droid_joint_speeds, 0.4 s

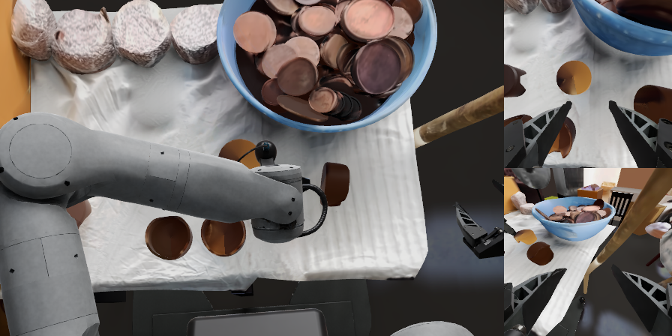R joints -124 -78 153 -122 0 28 80, 264 -408 180, 77 29 -57, 38 -92 4, 82. L joints -2 -77 24 -113 -158 -18 74, 333 -33 109, 34 4 -94, 2 -100 -3, 67. Camera 109 0 1067, 25 -2 -97, -6 -100 0

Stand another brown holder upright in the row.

[0.00, 0.00, 0.00, 0.00, 0.00, 0.00, 0.00, 0.00, 0.06, -0.73, -0.23, 0.60, -0.16, 0.28, 0.03, 0.17]
